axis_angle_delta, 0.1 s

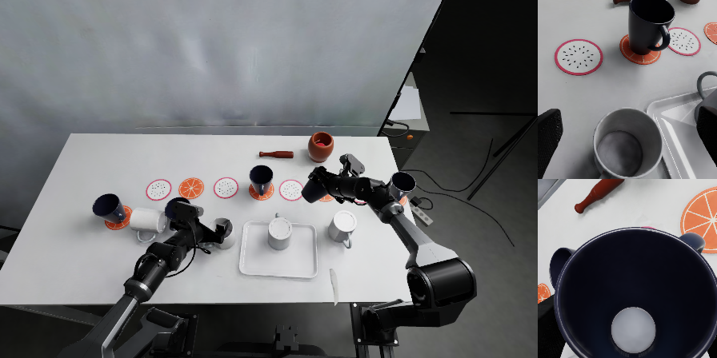R 383 -165 189, 58 35 -74, -32 -74 -59, 83. L 272 182 182, 71 -40 -58, -38 -91 16, 99. Camera -94 26 952, 55 -2 -84, -4 -100 0

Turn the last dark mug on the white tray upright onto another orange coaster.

right position: 3.1 -2.0 -1.8; rotation: -0.76 -0.58 0.29 17.1; gripper: 4.2
left position: 1.5 3.4 -0.2; rotation: 0.79 0.53 -0.31 11.1; gripper: 10.0
